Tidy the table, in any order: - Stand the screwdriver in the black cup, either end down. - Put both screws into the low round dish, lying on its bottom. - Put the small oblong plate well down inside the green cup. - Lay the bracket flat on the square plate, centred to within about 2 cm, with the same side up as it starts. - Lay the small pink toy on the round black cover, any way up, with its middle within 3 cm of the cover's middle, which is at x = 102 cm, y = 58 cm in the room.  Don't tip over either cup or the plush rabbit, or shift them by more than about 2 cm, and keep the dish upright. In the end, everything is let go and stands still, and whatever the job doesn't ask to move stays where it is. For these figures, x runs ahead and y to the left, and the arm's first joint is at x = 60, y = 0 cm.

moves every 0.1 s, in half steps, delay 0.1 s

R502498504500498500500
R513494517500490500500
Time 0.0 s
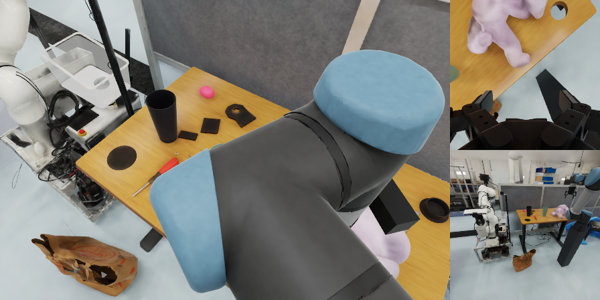C553 R524609287501600498522498402085

R526486539500480500500
R542482564500468500500
R553480587500460500500
R562482611500450502500
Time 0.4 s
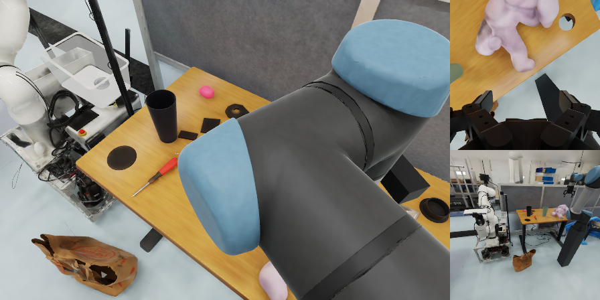C553 R530606294501600499535498406085

R565488635500444502500
R565500659498436502500
R562518683498430500500
R553536701498426500500
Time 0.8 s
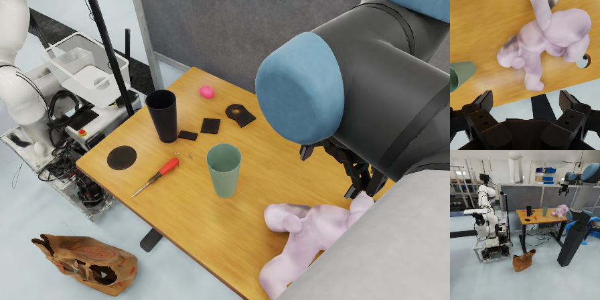C553 R542604319501600499565498424085

R540558718500422502500
R522580727500420502500
R503602734500418502500
R481622731498420500500
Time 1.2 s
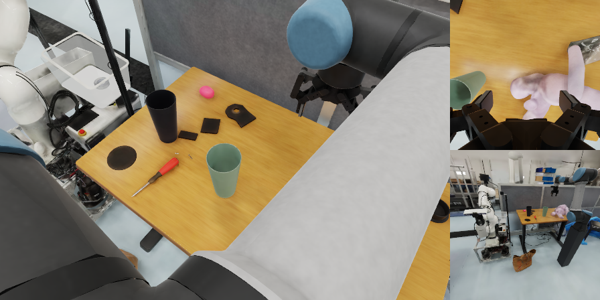C553 R549614358501600500593499464085

R458638727498422502500
R437654712498424502500
R420662695500426502500
R407666671500430500500
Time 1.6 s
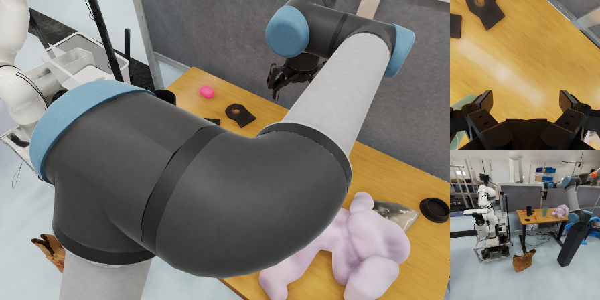C553 R540642403501600500599499517085

R402662648498436500500
R402652621498444500500
R409638597498452500500
R420616572498462502500
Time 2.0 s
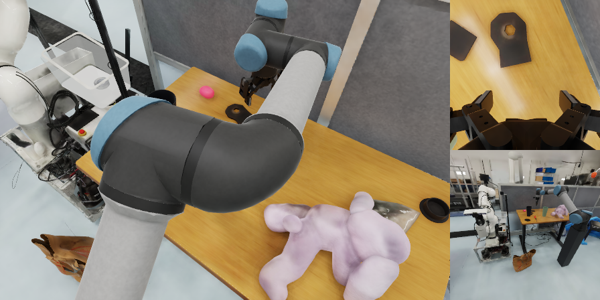C553 R525665425501600501588499548085

R437590550498470502500
R459558528498482500500
R480530509500492500500
R492514500
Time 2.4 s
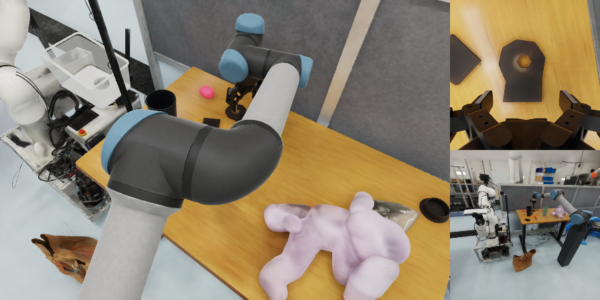C553 R515679434501600501578499562085

R496508496
R498504498
R498504498
R498504498
R498504498
R498504498
R498504498
R498506498
R498506498
R498506498
R498506498
R498504498
R500504498
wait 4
R500512498
R500524498
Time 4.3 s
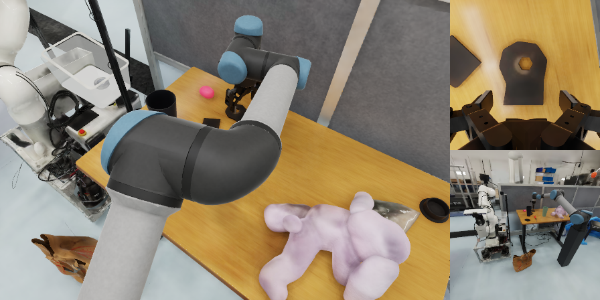C553 R514680434500600501578499562085

R500532498
R500530498
R500526498
R500524500
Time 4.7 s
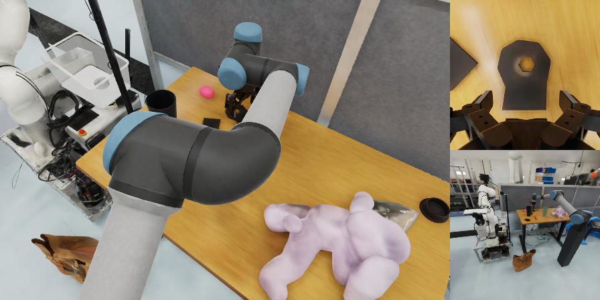C553 R514685433500600500578500562085

R500522500
R500520500
R500516500
R500514500
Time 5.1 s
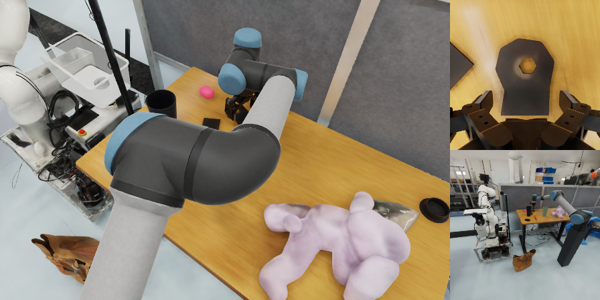C553 R514689433500600500578500562085

R500510500
R500510500
R500510502
R500508502
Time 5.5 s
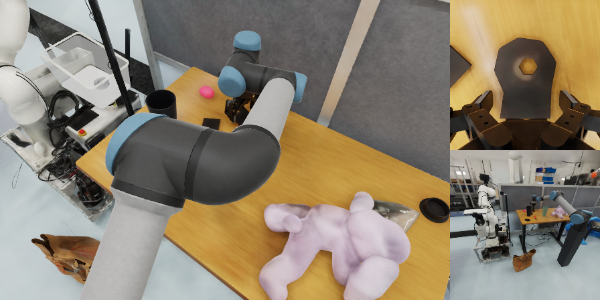C553 R514691433500600500578500562085

R500506502
hold
hold
hold
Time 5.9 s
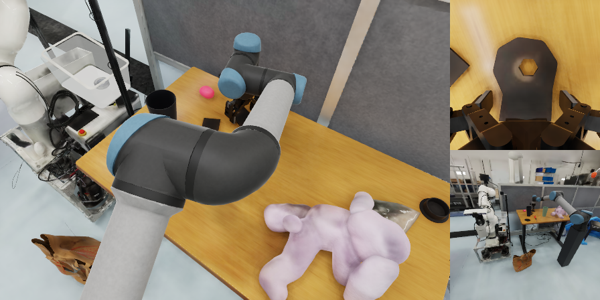C553 R514692433500600500578500562085

R500500502500502500460
R500500500500502500460
R500500500500502500460
R500498500500500500460
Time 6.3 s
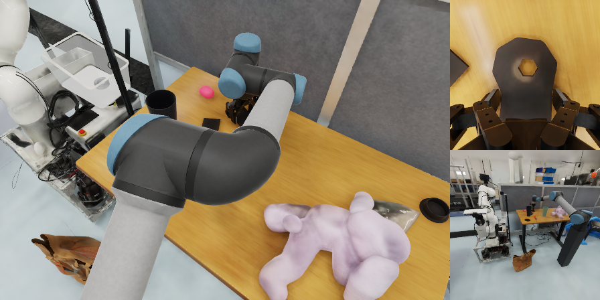C553 R514692433500600500579500562064

R500500500500500500460
R500500500500500500460
R500500500500500500460
hold
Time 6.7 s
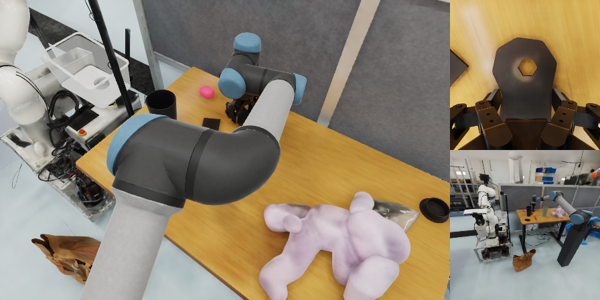C553 R514692433500600500579500562064

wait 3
R500484500
R500468500
R500468500
R500478502
R500488504
R500488504
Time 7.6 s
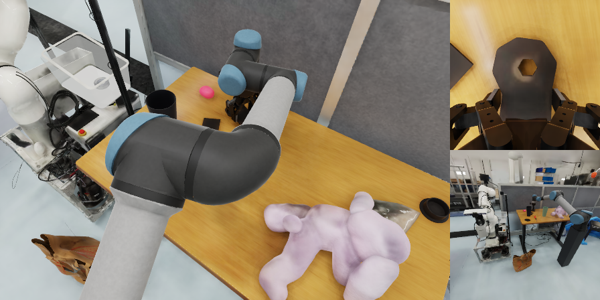C553 R514689433500600500579500562064

R500488502
R500488502
R500488502
R500488504
R500488504
R500488502
R500490502
R500490502
R502488504
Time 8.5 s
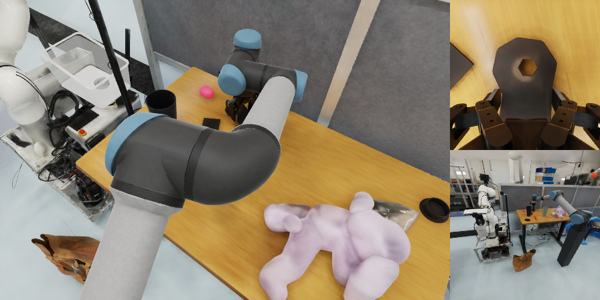C553 R514689433500600500579500562064

R500490504
R500490504
R500490502
R502492502
R502492502
R502490504
R502490502
R502492502
R500492502
R502490502
R502490502
R502492502
R502490504
R502490504
R500492502
R500494502
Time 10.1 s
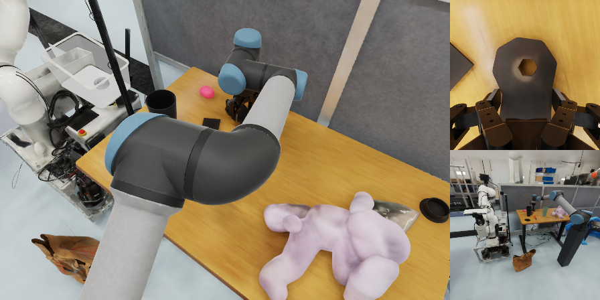C553 R514689433500600500579500562064

R500494502
R502492502
R500494500
R500494500
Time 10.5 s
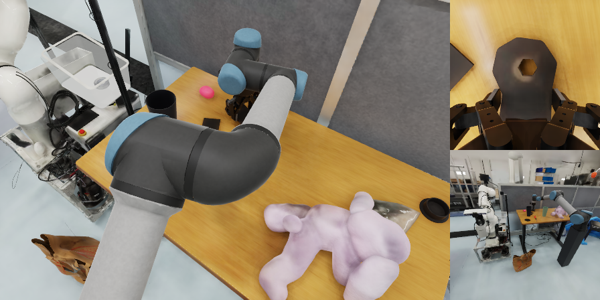C553 R514689433500600500579500562064

R500494502
R500492502
R500492502
R500494500
R500494500
R500494500
R500492502
R502492502
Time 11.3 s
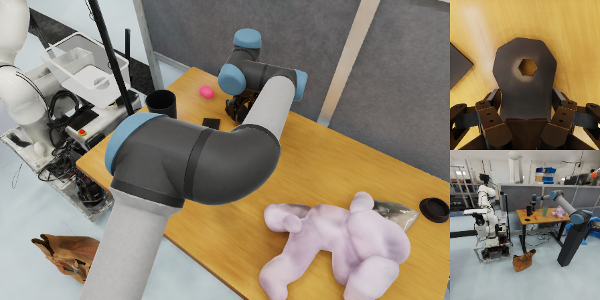C553 R514689433500600500579500562064

R500492502
R500494502
R500494502
R502494500
R500494500
R500494500
R500494502
R502494502
R502496502
R502496502
R500496502
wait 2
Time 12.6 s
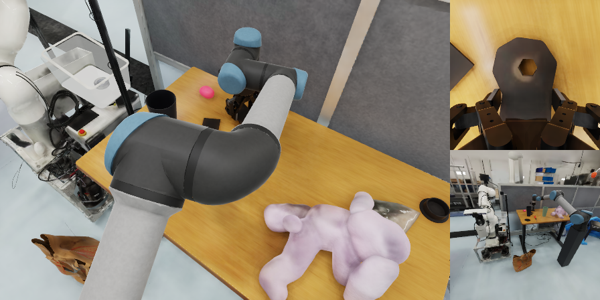C553 R514688433500600500579500562064

hold
R492496494
R483492491
R475490485
R473492485
R469492484
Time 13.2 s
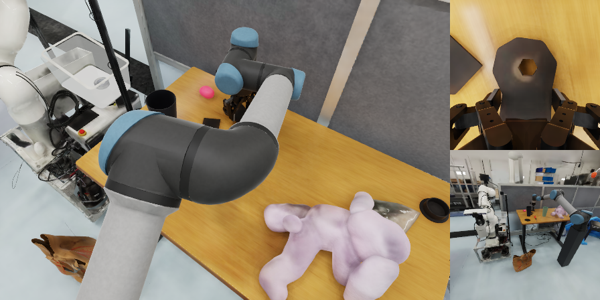C553 R511687431500600500579500562064

R479494491
R479494491
R477496489
R469494484
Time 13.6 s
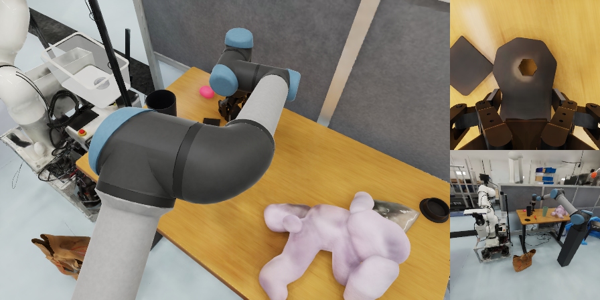C553 R507686429500600500579500562064

R479496489
R479496489
R477498487
R469496484
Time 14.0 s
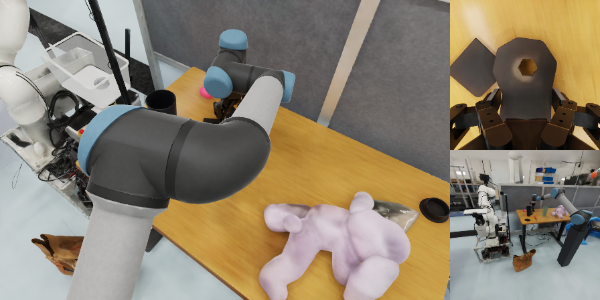C553 R503686427500600500579500562064

R479496489
R479496491
R477498489
R469498484
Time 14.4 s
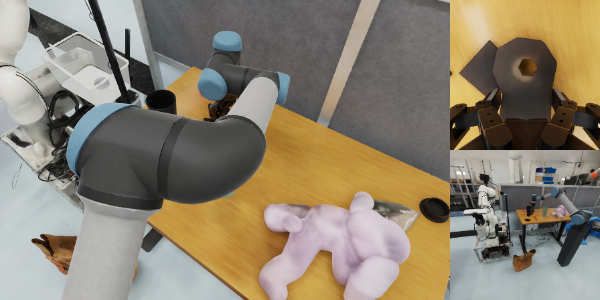C553 R499686425500600500579500562064

R479498489
R479500489
R477500489
R469502484
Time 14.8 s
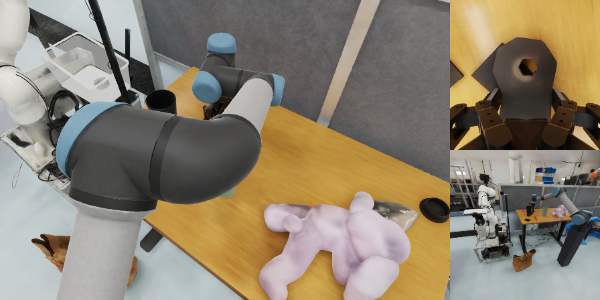C553 R495686422500600500579500562064

R479500489
R479504489
R479504489
R475506485
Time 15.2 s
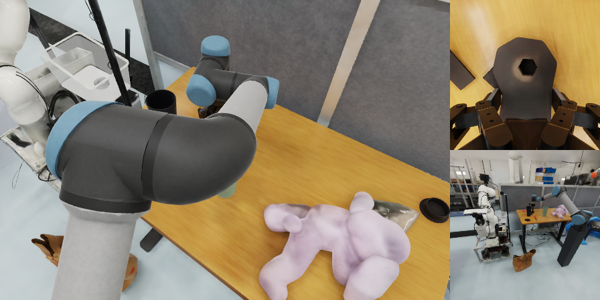C553 R492687421500600500579500562064

R481504489
R488506495
R494508498
R496510498
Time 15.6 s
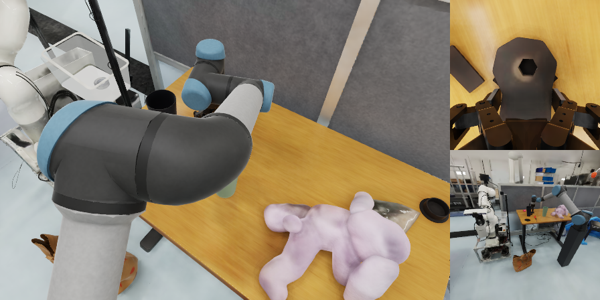C553 R489688419500600500579500562064

R498514498
R498514498
R498512498
R498508498500500500519
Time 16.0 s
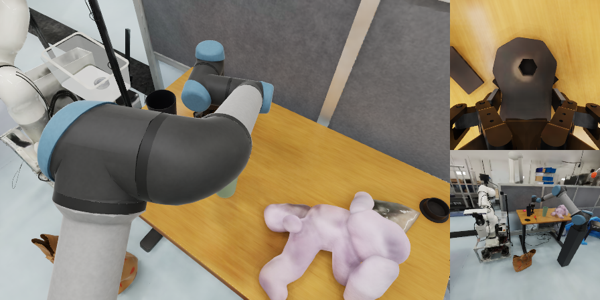C553 R489689419500600501579499562064

R498508498500500500519
R500506498500500500519
R500506498498500500513
R500506498
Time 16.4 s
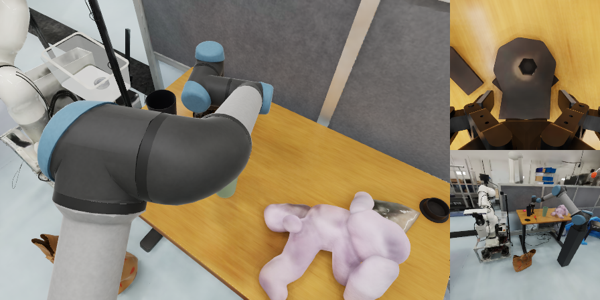C553 R489689419500600501579499562083

R500504498
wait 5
R500490500
R500480500
R497466514506502504500
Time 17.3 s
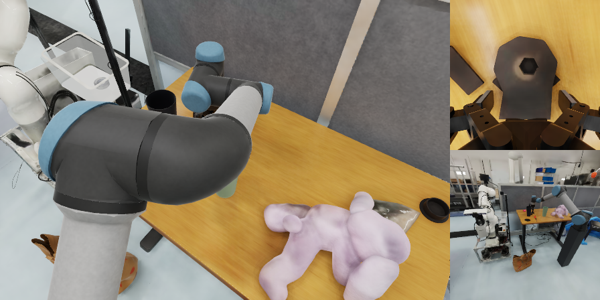C553 R489689419500600500579500562083

R494458530510502505500
R496466530510502505494
R499478516504502502494
R502492504502502500495
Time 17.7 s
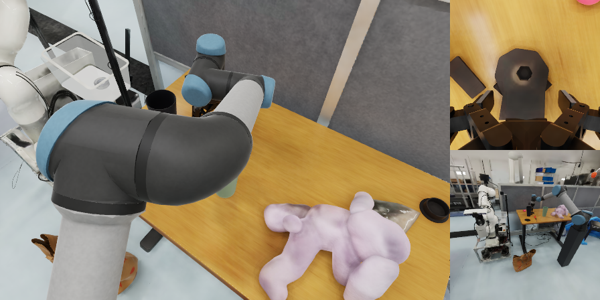C553 R488685422498600504579500561080

R502492502
R500492504
R500492502
R500492502
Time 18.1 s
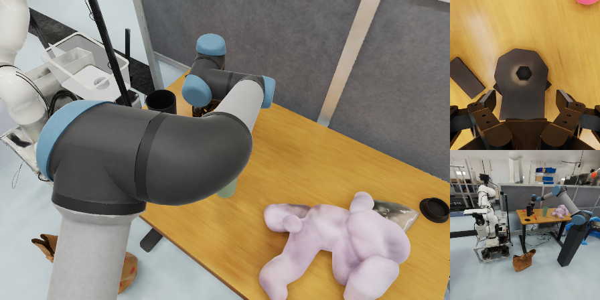C553 R488684422498600504580499560077

R502492502
R502492502
R502492502
R500492502
R500492502
R500492502
R502494502
R500496502
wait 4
R498498530508502506500
R485498599527510517500
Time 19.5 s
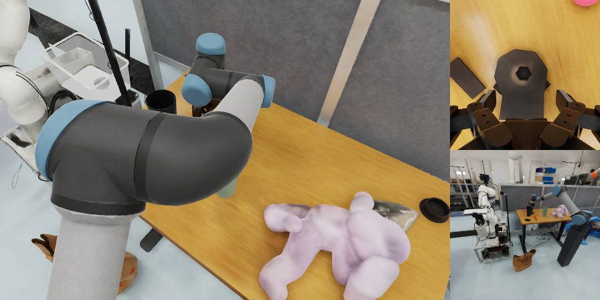C553 R488684423498600505580499560077

R473496676548518531500
R463490712560520541500
R464482690556514541500
R473486626540508530500
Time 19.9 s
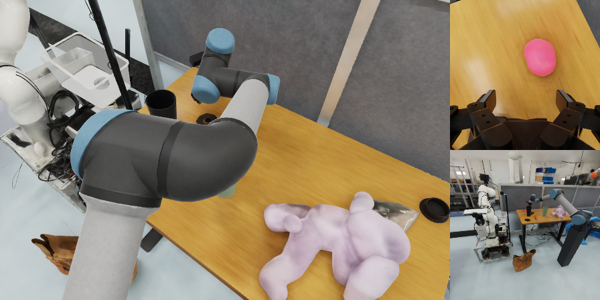C553 R482680457479590539586498551077

R487498557519504515500
R499510512
R502512500
R502512498
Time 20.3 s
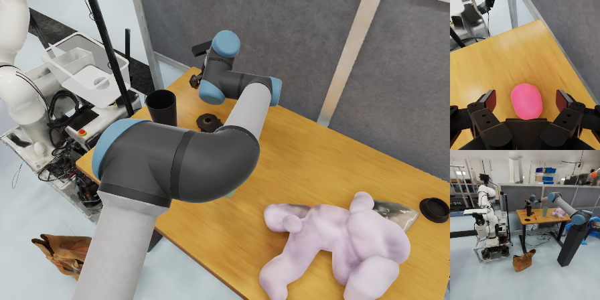C553 R480678464474584547587499550077

R502512498
R502512498
R502510498
R502512498
R502512498
R502512498
R502512498
R502512498
R502512498
R502512498
R500508498
R500506498
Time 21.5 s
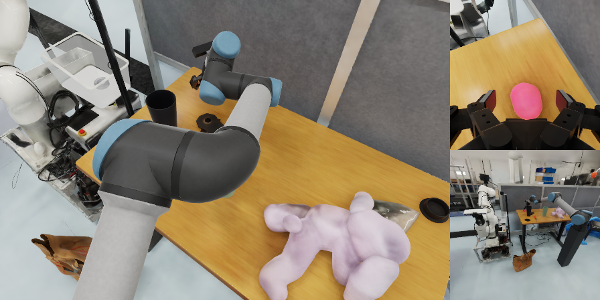C553 R480679464474585546587500550077

R500504498
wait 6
R500500502500490500500
R500500502500480500500
R500500504500472500500
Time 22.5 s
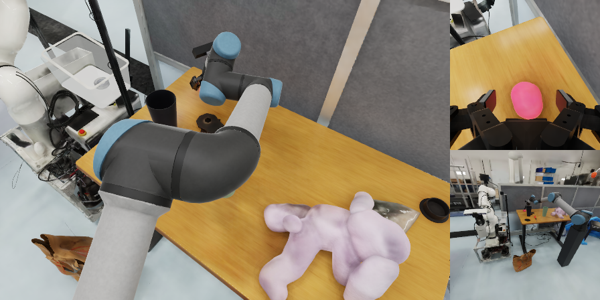C553 R480680464472585545585500552077

R500500504500472500500
R500508504500482500500
R500514502500492500500
R500520500
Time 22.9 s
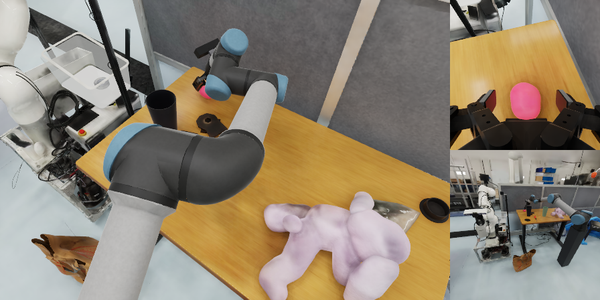C553 R480680464466585541577500564077

R500518500
R500518500
R500516500
R498516500
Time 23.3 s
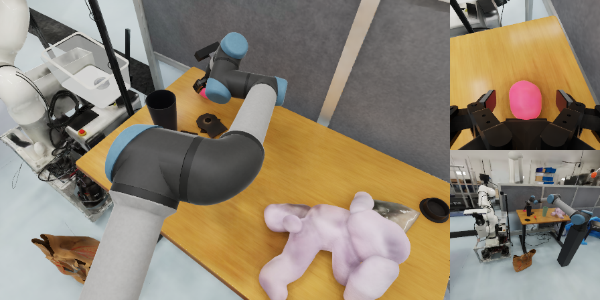C553 R480683464466585541577500564077

R498514500
R500514498
R500512498
R500512500
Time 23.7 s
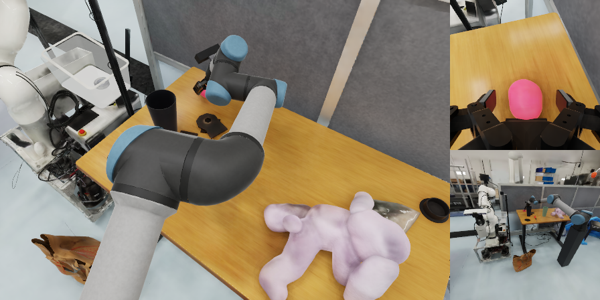C553 R480685464466585541577500564077

R498510500
R498508500
R498506500
R498506502
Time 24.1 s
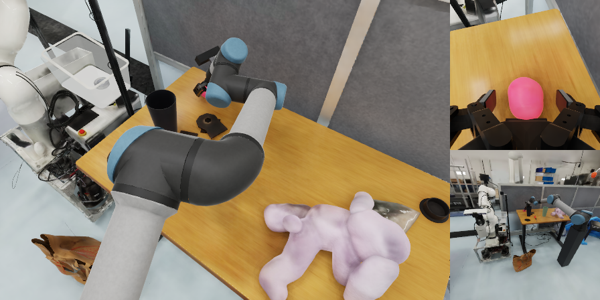C553 R480687464466585541577500564077

R498506502
R498504500
R498502500
R498504502
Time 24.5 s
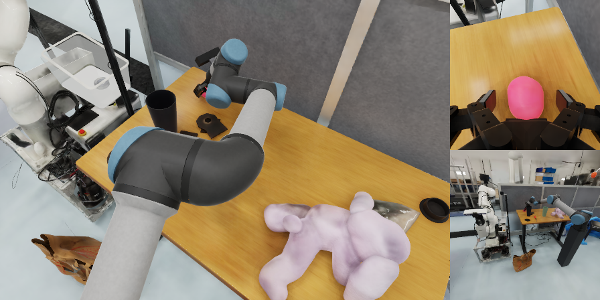C553 R480688464466585541577500564077

R498502502
R500504502
hold
R498502502
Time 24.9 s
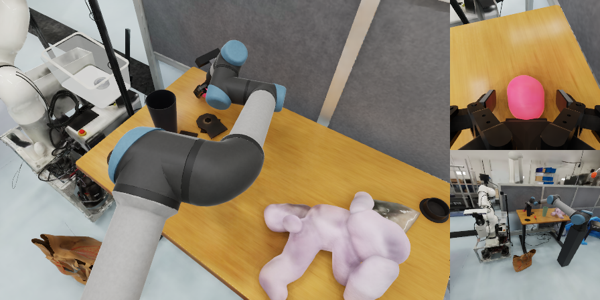C553 R480689464466585541577500564077

R498502502
R498502502500500500460
R498500502500500500460
R498500500500500500460
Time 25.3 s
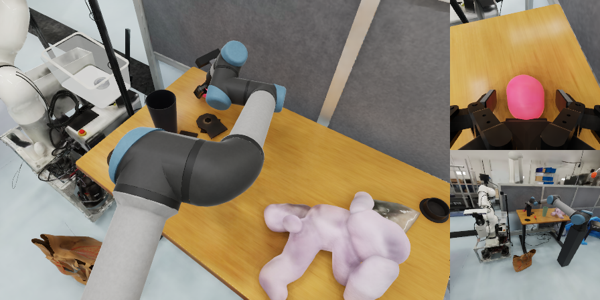C553 R480689464466585541577500564068

R498500500500500500460
R498500500500500500460
R498500500500500500460
R498500500500500500460
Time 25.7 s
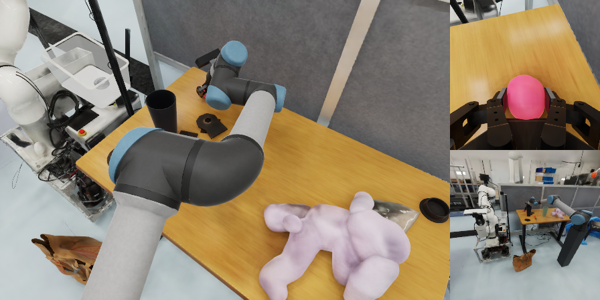C553 R480689464466585541577500564046

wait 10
R498476500500502500490
R498450498500506500490
R487412487500516500490
R481390477500524500490
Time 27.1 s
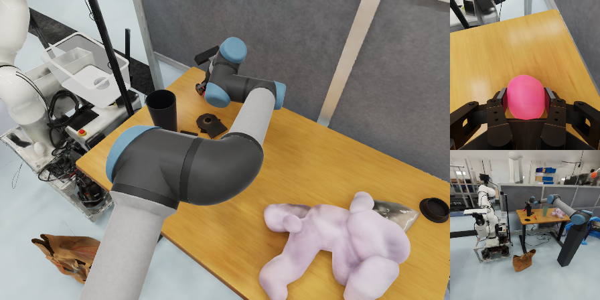C553 R480683463468585542579500561046

R466380464500530500490
R462382456502530500490
R451388447502530500490
R449390443502530500490
